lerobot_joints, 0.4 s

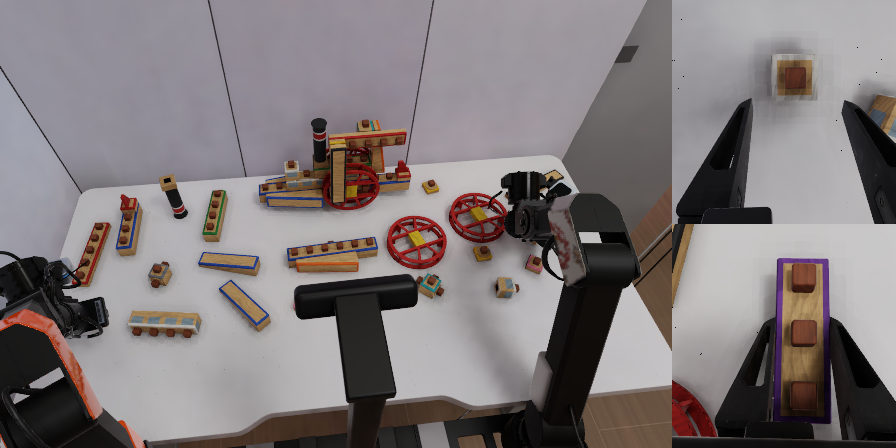R joints -8 113 -59 -3 -35 40, 403 -484 25, 40 -65 -65, -86 -51 -2, 31. L joints 30 86 -45 17 -11 16, 268 452 56, 49 10 -87, 20 -98 0, 55. Camera -175 45 830, 62 -7 -78, -11 -99 0
{"right_j1.pos": -7.7, "right_j2.pos": 113.2, "right_j3.pos": -58.7, "right_j4.pos": -3.2, "right_j5.pos": -35.2, "right_j6.pos": 40.2, "right_grip.pos": 32, "left_j1.pos": 30.4, "left_j2.pos": 85.8, "left_j3.pos": -45.1, "left_j4.pos": 17.5, "left_j5.pos": -10.9, "left_j6.pos": 16.3, "left_grip.pos": 57}

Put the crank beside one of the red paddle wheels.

{"right_j1.pos": -8.2, "right_j2.pos": 113.9, "right_j3.pos": -57.3, "right_j4.pos": -5.1, "right_j5.pos": -34.9, "right_j6.pos": 39.9, "right_grip.pos": 0, "left_j1.pos": 30.4, "left_j2.pos": 85.8, "left_j3.pos": -45.1, "left_j4.pos": 17.5, "left_j5.pos": -10.9, "left_j6.pos": 16.3, "left_grip.pos": 56}
